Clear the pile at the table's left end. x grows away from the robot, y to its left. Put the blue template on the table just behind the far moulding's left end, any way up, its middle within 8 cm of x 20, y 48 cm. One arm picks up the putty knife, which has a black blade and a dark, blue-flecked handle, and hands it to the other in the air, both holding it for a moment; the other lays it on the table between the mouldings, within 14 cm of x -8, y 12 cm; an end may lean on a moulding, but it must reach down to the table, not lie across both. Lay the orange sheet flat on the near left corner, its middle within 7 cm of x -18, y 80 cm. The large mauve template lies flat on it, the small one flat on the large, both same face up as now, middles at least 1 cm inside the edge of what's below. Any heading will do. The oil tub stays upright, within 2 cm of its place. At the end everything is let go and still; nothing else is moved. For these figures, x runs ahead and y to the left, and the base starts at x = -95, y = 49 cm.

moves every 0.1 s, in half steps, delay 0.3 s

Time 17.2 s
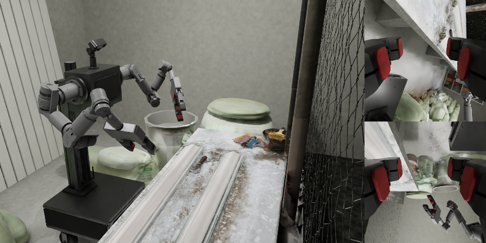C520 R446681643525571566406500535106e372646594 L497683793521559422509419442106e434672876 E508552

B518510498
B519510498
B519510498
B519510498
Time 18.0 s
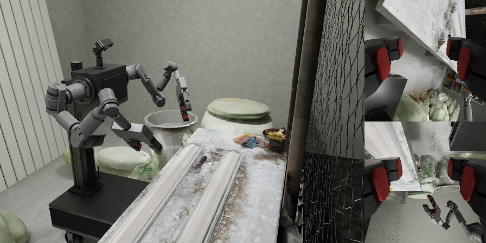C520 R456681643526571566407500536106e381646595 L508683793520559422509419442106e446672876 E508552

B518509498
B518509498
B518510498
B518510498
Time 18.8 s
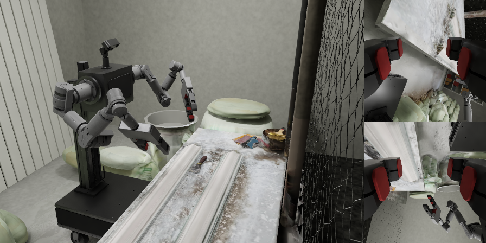C520 R464681644526571566407500536106e390646595 L517683793520559421509419442106e455672876 E508552

B518510498
B518510498
B518510498
B518510498
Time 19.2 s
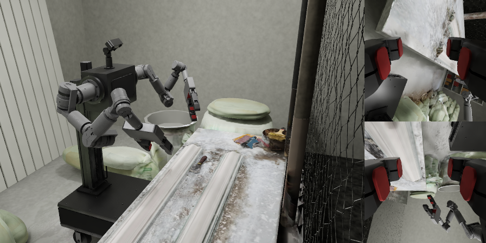C520 R469681644526571566407500537106e394646596 L522683793519559421509419442106e461672876 E508552

B519509498
B519509498
B519509498
B518510498
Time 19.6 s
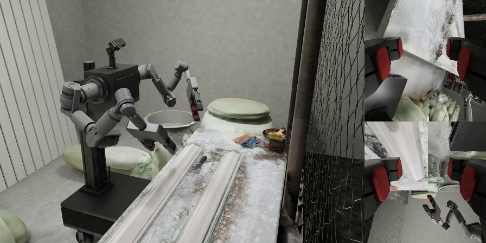C520 R474681644526571566407500537106e399646596 L527683793519559421508419442106e466672876 E508552

B518510498
B518510498
B518510498
B518510498
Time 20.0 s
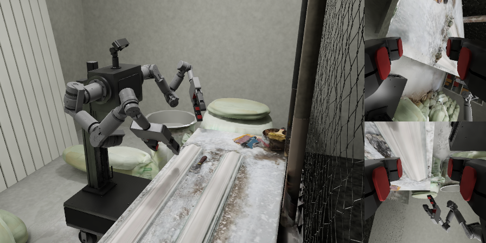C520 R478681644527571566407500537106e403646596 L533683792519559421508419442106e471672876 E508552

B518510498
B518510498
B518510498
B518510499
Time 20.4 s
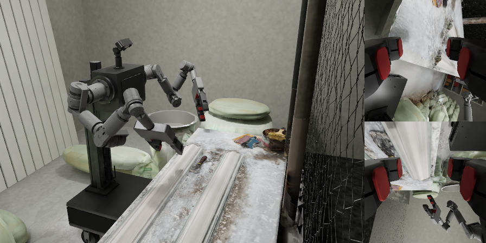C520 R483681644527571565407500537106e408646596 L538683792519559421508419442106e476672876 E508552

B518509498
B518509498
B518509498
B518510498
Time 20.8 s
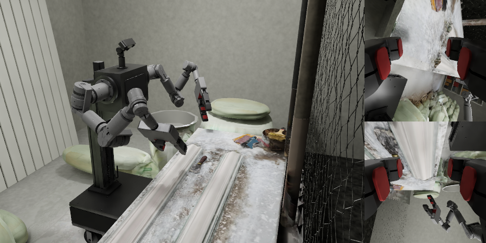C520 R487681644527571565407500538106e412646597 L543683792519559421508419442106e482672877 E508552

B518510498
B518510498
B518510498
B518510498
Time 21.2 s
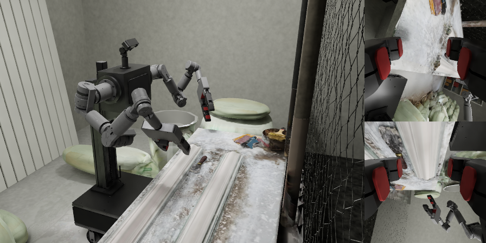C520 R492681644527571565407500538106e416646597 L547683792518559421508419442106e487672876 E508552

B518510498
B518510498
B518510498
B518510498
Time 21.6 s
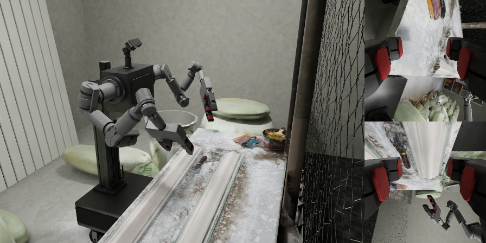C520 R497681644527571565408500538106e421646597 L553683792518559421508419442106e493672877 E508552

B519510498
B519509498
B519509498
B518509498
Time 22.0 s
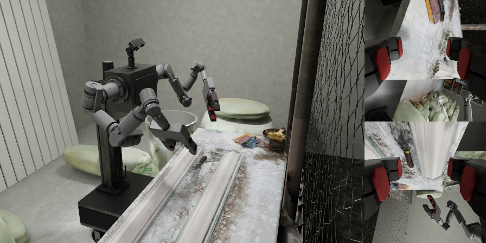C520 R502681644527571565408500538106e426646597 L558683792518559421507419442106e498672877 E508552

B518510498
B518510498
B518510498
B518510498
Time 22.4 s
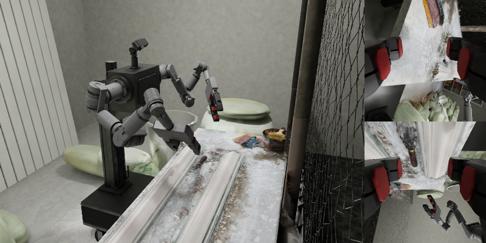C520 R506681644528571565408500539106e430646597 L563683791518559421507419442106e503672876 E508552

B518510499
B518510498
B518510498
B518510498
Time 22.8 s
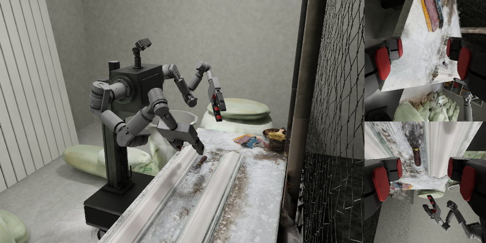C520 R510681644528571565408500539106e434646598 L568683791517559421507419442106e508672876 E508552

B518510498
B518510498
B518510498
B518509498
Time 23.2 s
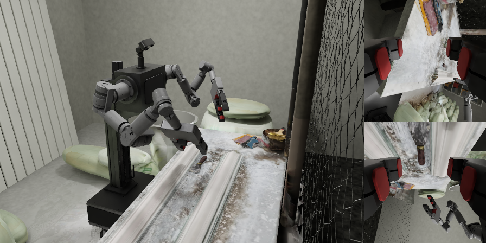C520 R515681644528571565408500539106e439646598 L573683791517559421507419442106e513672877 E508552

B518509498
B518509498
B518510498
B518510498
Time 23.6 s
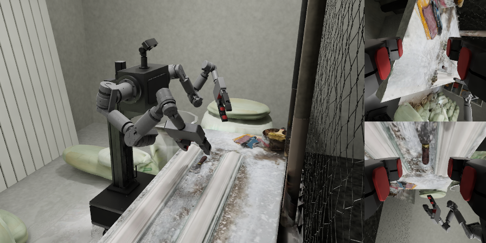C520 R520681644528571565408500539106e443646598 L578683791517559421507419442106e518672876 E508552

B518510498
B518510498
B518510498
B518510498
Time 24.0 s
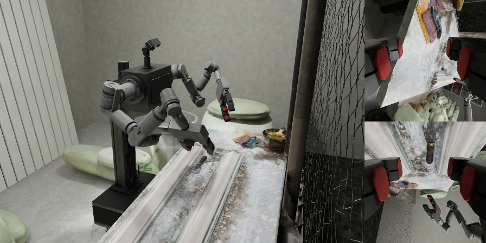C520 R524681644528571565408500540106e448646598 L583683791517559421507419442106e524672876 E508552

B518510498
B518510498
B518510498
B518510499
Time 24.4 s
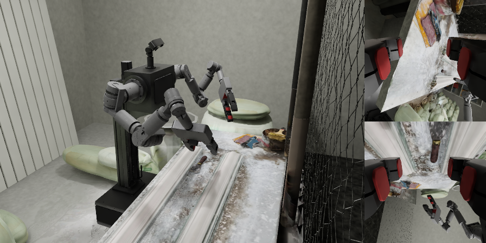C520 R529681644529571565408500540106e453646598 L588683790517559421506419442106e530672876 E508552

B518509498
B518509498
B518509498
B518510498
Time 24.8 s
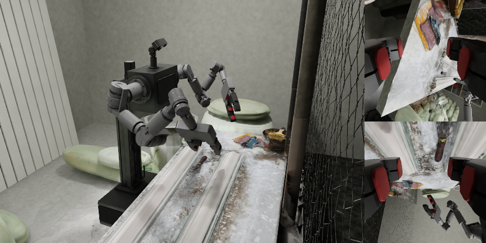C520 R534681644529571565408500540106e457646598 L593683790516559421506419442106e535672876 E508552

B518510498
B519510498
B519510498
B519510498
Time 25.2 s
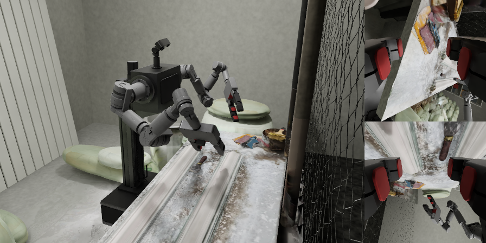C520 R538681643529571565409500540106e461646598 L597683790516559421506419442106e539672876 E508552

B518510498
B518510498
B518510498
B518510498
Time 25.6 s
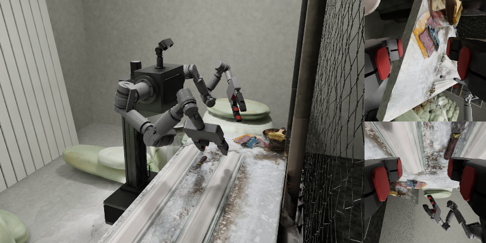C520 R543681643529571564409500541106e466646599 L603683790516559421506419442106e545672876 E508552

B518510498
B518510498
B518510498
B518509498
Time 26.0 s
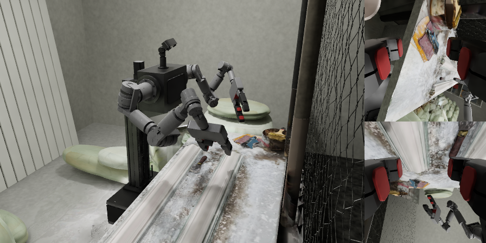C520 R547681643529571564409500541106e470646599 L608683789516559421506419441106e550672876 E508552

B518509498
B518509498
B518510498
B518510498
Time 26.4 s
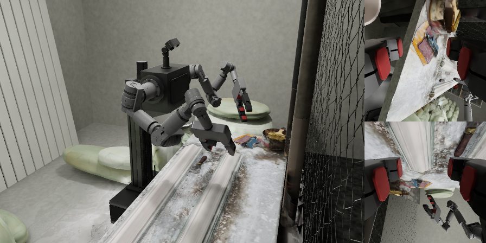C520 R552681643529571564409500541106e475646599 L613683789515559420506419441106e555672876 E508552

B518510499
B518510498
B518510498
B518510498
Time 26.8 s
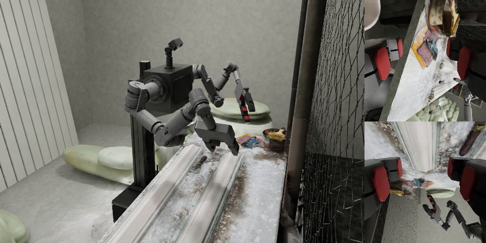C520 R556681643530571564409500542106e479646599 L618683789515559420505419441106e560672875 E508552

B518510498
B518510498
B518510498
B514507499
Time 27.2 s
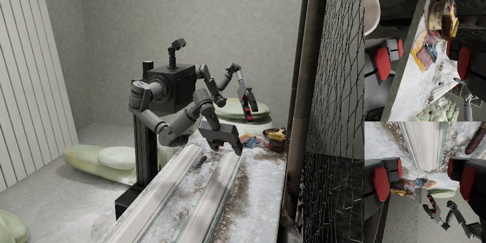C520 R561681643530571564409500542106e484646599 L623683788515559420505419441106e566672875 E508552

B509505499
B505503499
hold
hold
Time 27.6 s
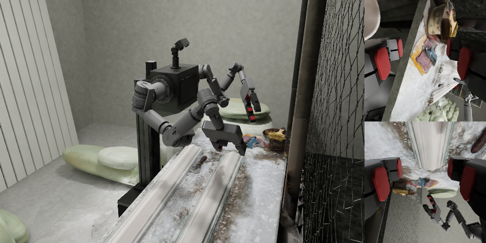C520 R565681643530571564409500542106e487646599 L627683788515559420505419441106e570672875 E508552

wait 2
L500498492496502501500e503500497
L499494475492510502500e510498493
L499488454490518503500e522492485
L496484432486524502500e533490477
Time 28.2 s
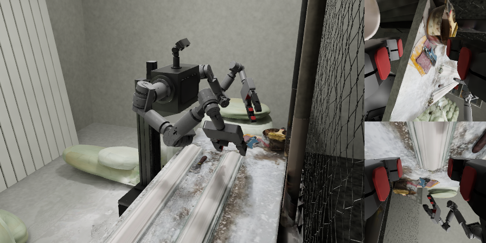C520 R565681642530571564409500542106e488646599 L627683788515558420505419442106e572671874 E508552

L495482416482528501500e537488470
L491484404480530504500e544484466
L492488398482532503500e551478461
L489496397484532501500e554472458
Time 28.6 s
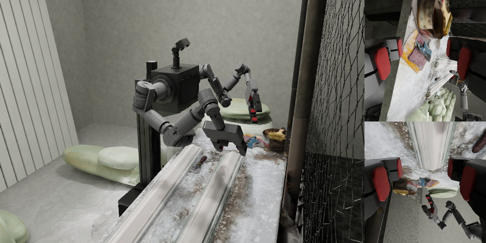C520 R565681642530571564409500542106e488646599 L626680772497548413497413452106e579669869 E508552

L488504399485530500500e552468457
L488516405490526501500e551466455
L489524416494522500500e547462456
L488532428497520497500e542462460
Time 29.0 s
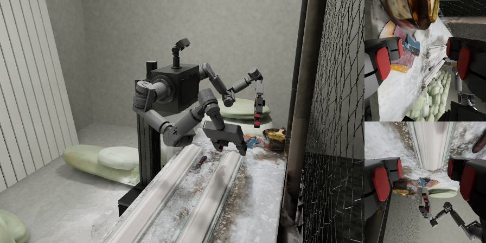C520 R565681642530571564409500542106e488646599 L624680753478539411489408462106e587664862 E508552

L490536440499516496500e537464464
L495534456501512496500e528468468
L497528470501508496500e522474476
L497518484501506497500e512484486
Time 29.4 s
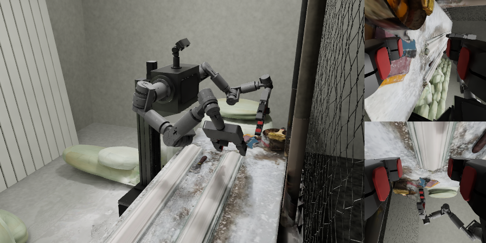C520 R565681642530571564409500542106e488646599 L622687738465537414483407467106e596658854 E508552

L498506494e506492492
hold
hold
hold
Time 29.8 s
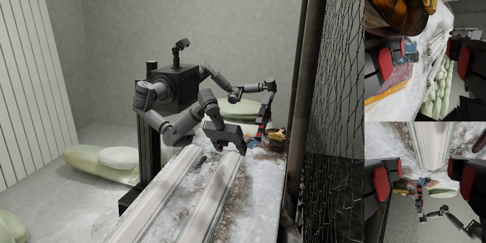C520 R565681642530571564409500542106e488646599 L622690733462538415480407468106e599654850 E508552

hold
L504500499
L506500500
L500500500
L500500500
L503498501
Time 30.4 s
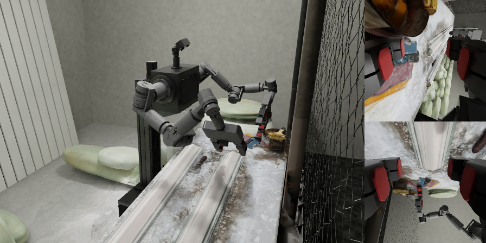C520 R565681642530571564409500542106e488646599 L622690733462537415480407468106e600653850 E508552

hold
hold
hold
hold
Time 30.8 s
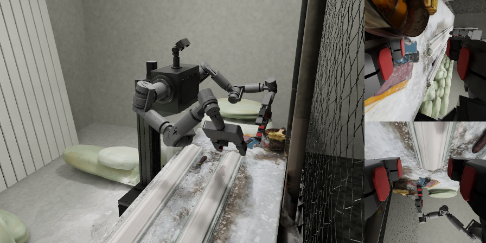C520 R565681642530571564409500542106e488646599 L622690733462537415480407468106e600653850 E508552

L503498501
L505496503
L507496502
L507496502
L507496502
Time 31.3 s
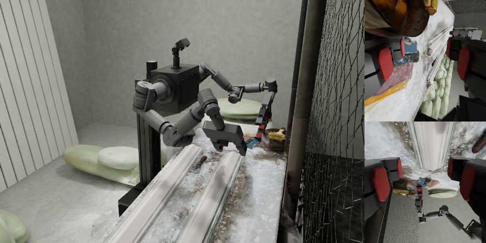C520 R565681642530571564409500542106e488646599 L622690734462538416480407468106e600652849 E508552

L504496501
hold
hold
hold
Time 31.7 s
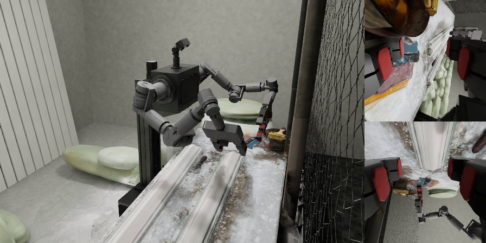C520 R565681642530571564409500542106e488646599 L623690734462538416480407467106e601651849 E508552

L500502500
L500506500
L500506500
L500506500
L500500500
L500500500
